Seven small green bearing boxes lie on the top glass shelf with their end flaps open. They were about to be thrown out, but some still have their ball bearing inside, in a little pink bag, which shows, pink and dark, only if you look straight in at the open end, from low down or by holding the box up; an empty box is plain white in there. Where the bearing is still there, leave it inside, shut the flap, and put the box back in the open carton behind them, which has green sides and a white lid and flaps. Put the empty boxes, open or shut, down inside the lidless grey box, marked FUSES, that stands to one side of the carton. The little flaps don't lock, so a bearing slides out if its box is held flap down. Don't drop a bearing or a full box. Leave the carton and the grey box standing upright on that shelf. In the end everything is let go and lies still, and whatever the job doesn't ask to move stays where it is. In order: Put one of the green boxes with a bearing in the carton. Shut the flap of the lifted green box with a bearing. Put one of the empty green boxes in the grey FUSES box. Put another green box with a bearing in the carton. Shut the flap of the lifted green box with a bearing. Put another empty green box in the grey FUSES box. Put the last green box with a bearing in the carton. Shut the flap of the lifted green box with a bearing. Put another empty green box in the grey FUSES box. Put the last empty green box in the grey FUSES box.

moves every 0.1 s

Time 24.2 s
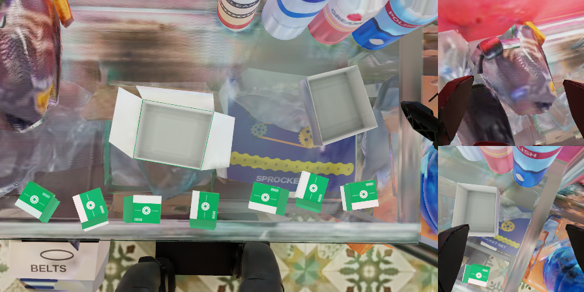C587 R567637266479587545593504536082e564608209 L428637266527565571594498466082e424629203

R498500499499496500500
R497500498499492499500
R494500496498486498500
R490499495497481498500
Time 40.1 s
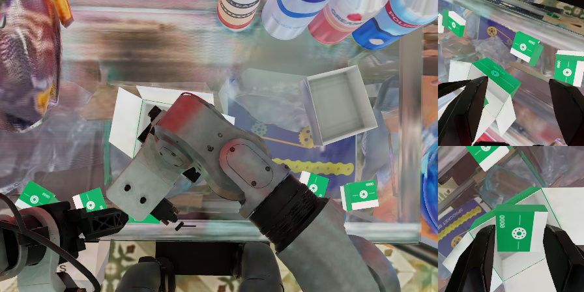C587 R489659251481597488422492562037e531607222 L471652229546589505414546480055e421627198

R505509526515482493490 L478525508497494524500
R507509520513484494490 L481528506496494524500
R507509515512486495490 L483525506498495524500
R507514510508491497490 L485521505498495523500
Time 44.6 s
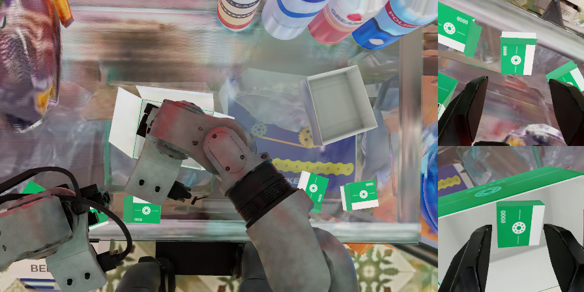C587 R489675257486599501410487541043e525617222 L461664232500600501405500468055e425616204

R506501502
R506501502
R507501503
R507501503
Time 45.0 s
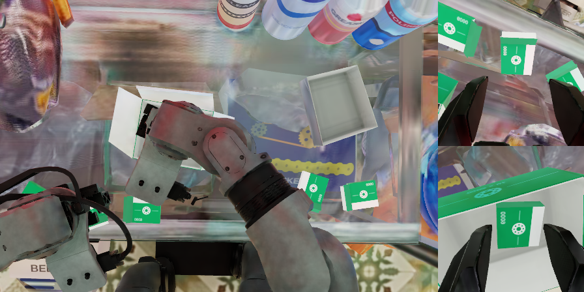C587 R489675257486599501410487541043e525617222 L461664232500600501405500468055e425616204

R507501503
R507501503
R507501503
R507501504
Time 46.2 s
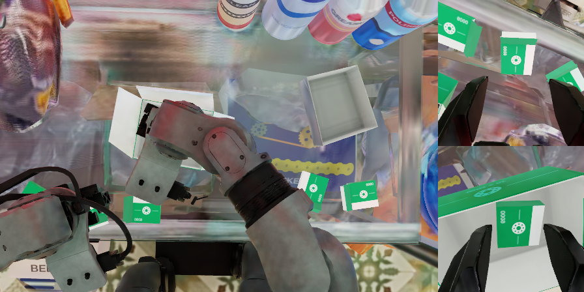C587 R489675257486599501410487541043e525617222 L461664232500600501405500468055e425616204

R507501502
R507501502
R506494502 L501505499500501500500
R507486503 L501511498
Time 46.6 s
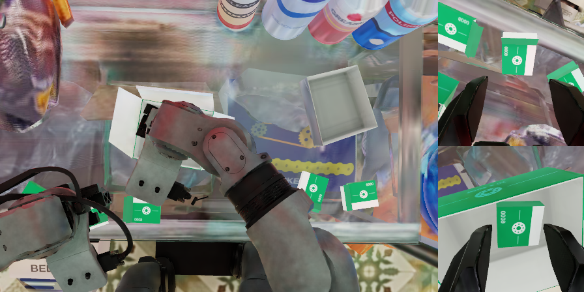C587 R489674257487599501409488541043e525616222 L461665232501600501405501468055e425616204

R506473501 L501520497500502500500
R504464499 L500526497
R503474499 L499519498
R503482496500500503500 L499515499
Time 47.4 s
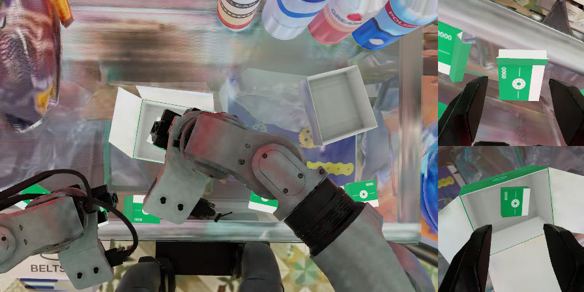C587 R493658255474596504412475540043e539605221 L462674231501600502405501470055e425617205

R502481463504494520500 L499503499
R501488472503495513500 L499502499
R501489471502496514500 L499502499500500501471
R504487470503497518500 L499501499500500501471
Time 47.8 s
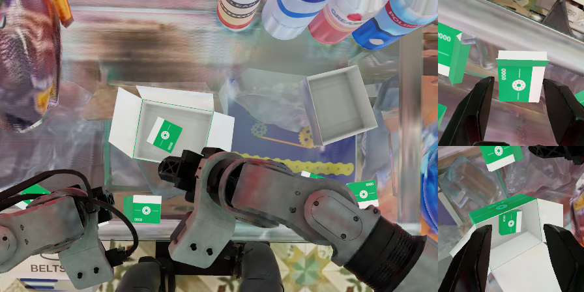C587 R494651243451587506420452536043e554601213 L462675231501600502405501470041e425617205

R505491476502498513500 L499501499499500501483
R502495474502496513500 L499501499499500500490
R502495473502497517500 L499501499499500500490
R506496471502498521500 L499496499500499500490
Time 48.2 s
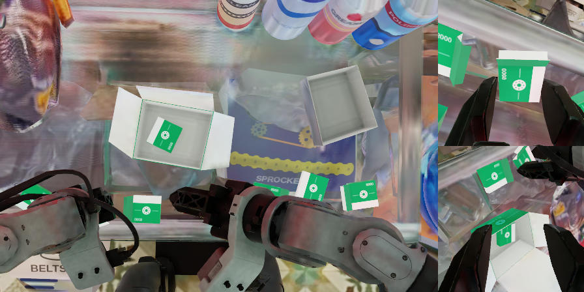C587 R496648235434575507431436535043e564602205 L462675231501600502404501471038e425617206

R503498470502496522500 L498490499
R502499476502496520500 L502477499498497500490
R501500480501497518500 L506466497495496498490
R502501485501498514500 L507468497494495498490e504483500
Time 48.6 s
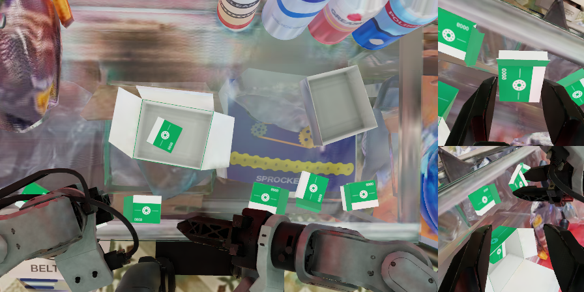C587 R497647228417556508449420532043e571605198 L463666232501600502405501468038e426614206

R503502487500499512500 L513471496490490496490e508483505
R502502488499499511500 L519474493485485495490
R502502491499499508500 L528479492482482493490
R502503493499499504500 L533481494484482493490
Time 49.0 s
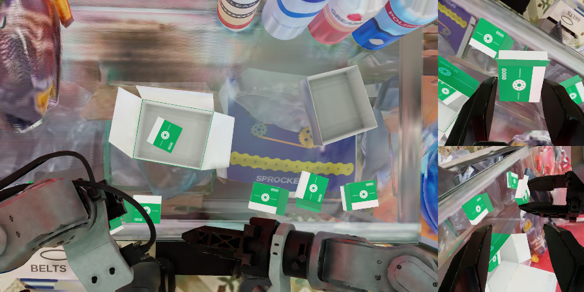C587 R497646225411545507459414531043e572607196 L471657230507599488411501454038e430609209

R502503496 L524487496489487495490
R502504497 L522491497490487494490
R502504497 L522493498490486494490e511490506
R502504498 L522493499492488494490e511489505
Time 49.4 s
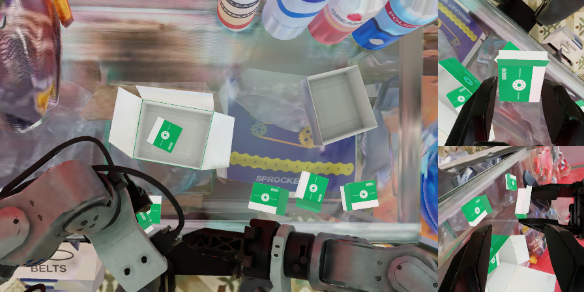C587 R497646225411544507460414530043e573607196 L479653229516596479418501442038e434608213

R502504498 L517497498491488494490
R502504498 L514501498490488494490
R502504498 L514500499492489494490
R502504498 L511500499494491495490
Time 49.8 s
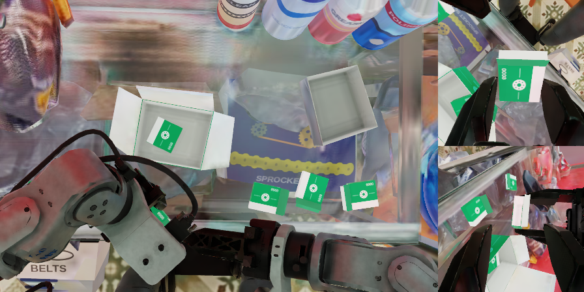C587 R497646225411544507460414530043e573607196 L484653229525593473426500433037e436606214

R502504498 L510499499495492495490
R502504498 L510499499495492495490
R502504498 L510499500494492495490e502496500
R502504498 L508499500495493495490e502496500
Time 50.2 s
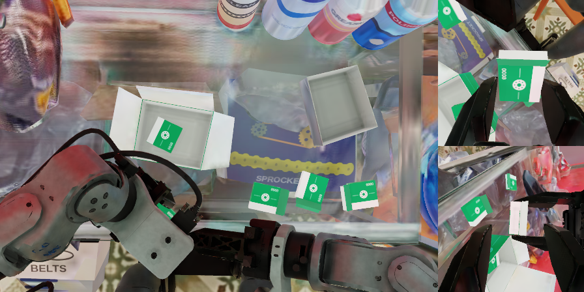C587 R497646225411544507460414530043e573607196 L488653228532590471432500427037e437606214

R502504498 L506500500496495496490
R502503498 L505500499497495497490
R502503498 L504499500498497498490
R502503498 L502500500498498499490
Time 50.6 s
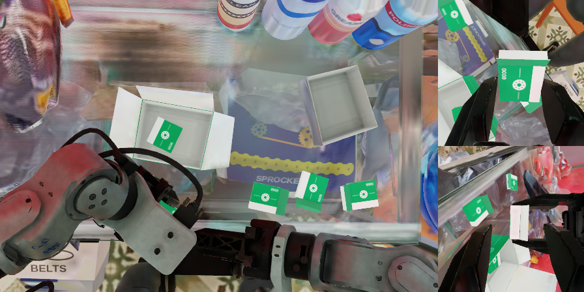C587 R498646225411544507459414531043e573607196 L489653228536588470435500424037e437606214

R501503498
R501502499
R501502499
R501503499
R501503499
R501503499
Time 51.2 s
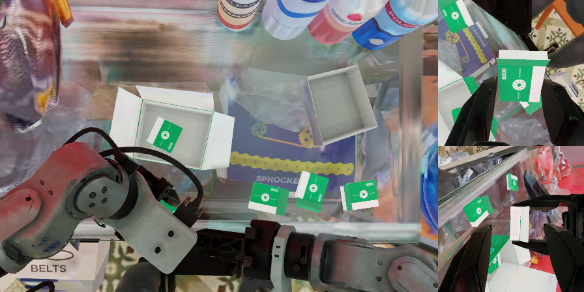C587 R498646225411544507459414531043e573607196 L489653228536588469436500423037e437606214

R501502499
R501502498
R501503498
R501503499
R501502499
R501503499
R501503499
R501503499
R501502499
R501502499
R501502499
R501502499
R501502499
R501502499
R501502499
R501502499
R501502499
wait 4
R497502503
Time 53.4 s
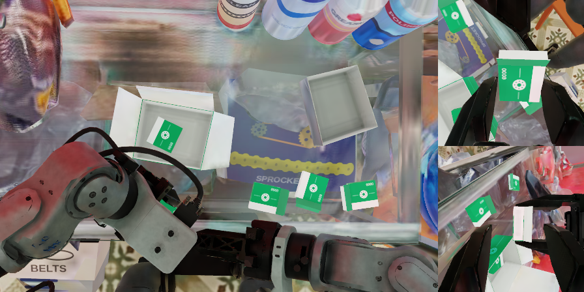C587 R498647224411545506459414531043e572607196 L489653228537588469436500423037e437606214

R494504505
R488507510
R485510514
R484510516
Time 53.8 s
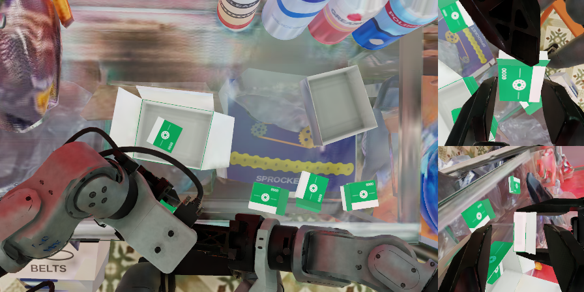C587 R493650226411545504459415532043e570609201 L489653228537588469436500423037e437606214

R486509516
R490506512
R494503509
R497500506501501501463
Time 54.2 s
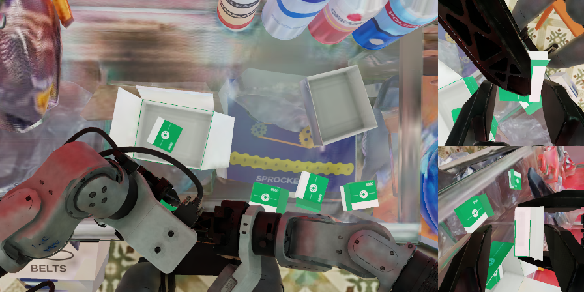C587 R490653229411545505459415532036e568611205 L489653228537588469436500423037e437606214

R498499503501501501463
R500498501501500500478
R501498499501500499494
R503498500501500499494
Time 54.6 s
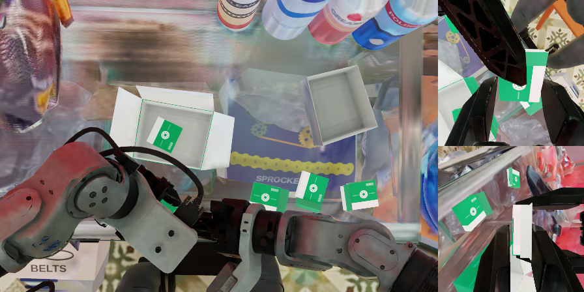C587 R490652230411544507460414532013e568611205 L490653228537588469436500423037e437606214

R503498499501500500494 Le501494498
R502498499 Le501494498
L498500501
L498501501500499500519
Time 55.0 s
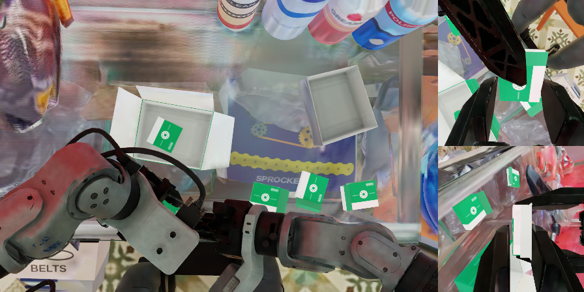C587 R491652230410544507460414532013e568611205 L490653228537588469436501423040e438605214

L498501501500499501519
L498500501500499500513
hold
hold
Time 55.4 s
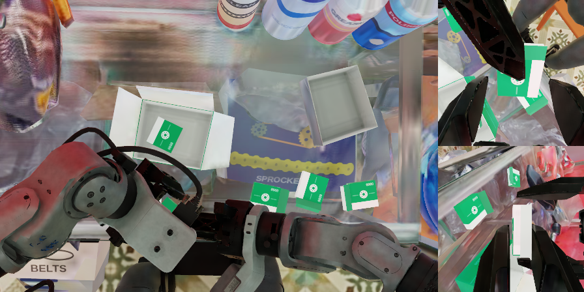C587 R491652230411544507460414532013e568610204 L489653229538588470437501423055e437605214

hold
hold
R501498499 L497499503
R504496497 L494498505
R509493493500501499490 L489495511
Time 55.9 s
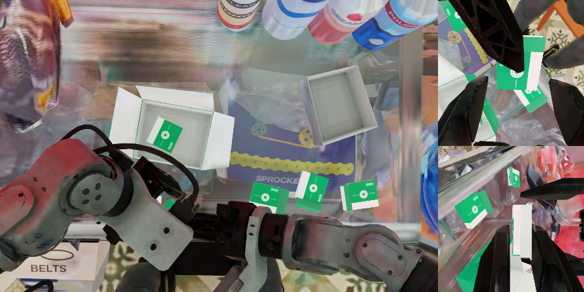C587 R492651229411545507460414532013e569610203 L488652229538587469436500423055e437605214

R512490489 L484494514
R511492493500507499490 L487496512
R509495498499513498490 L492498508
R510499507498519496490 L497500504
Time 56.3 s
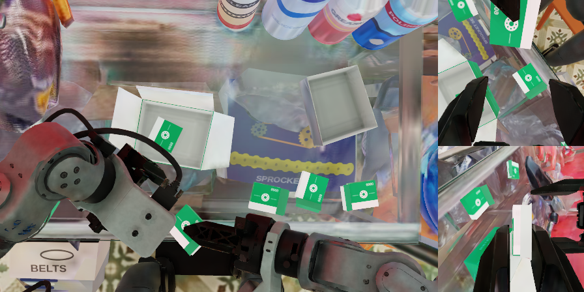C587 R497649228413547517461415534013e573607196 L485650233539587469437500423055e436605213

R513501512497522495490 L498500502
R519503517496523495490
R523503519496523495490
R526504522496523496490 Le503494499
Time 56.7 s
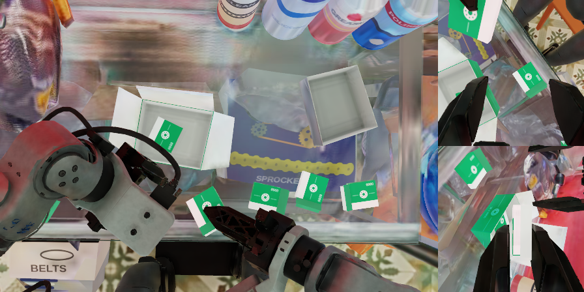C587 R504648234424552539466418546013e574605191 L484650233538587469436500423055e436605213

R528504522495524496490 Le503493499
R529504524495524496490
R530503524495524495490
R530503524495524496490
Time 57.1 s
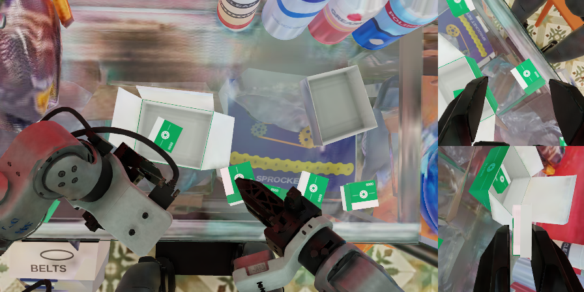C587 R514649243440558555477421557013e574604188 L484651233537588469436500423055e437604213

R531503524495524496490
R531504524495524496490
R530504523495524496490
R529504522494524497490
